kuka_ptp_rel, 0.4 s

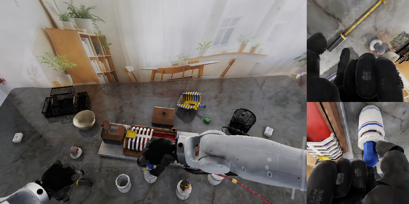R joints -35 -43 -4 -100 -43 -13 -3, 333 9 92, -39 36 -85, -68 -74 0, 17, tips -11 -136 214, 3 -151 193, -6 -114 116, 1 -118 100, 4 -112 83. L joints 70 -6 -11 -123 56 31 -1, 289 270 60, -11 -8 -99, 99 -10 -10, 37, tips -20 144 198, -11 184 190, -14 134 98, -5 130 90, 3 129 80. Camera 93 -19 711, 66 1 -75, -1 -100 -2

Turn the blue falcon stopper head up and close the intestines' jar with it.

R: PTP_REL {A1 -0.53, A2 -0.57, A3 -0.34, A4 1.21, A5 -0.59, A6 -0.01, A7 -0.89}
R: GRIP(0.0)
L: GRIP(36.1)
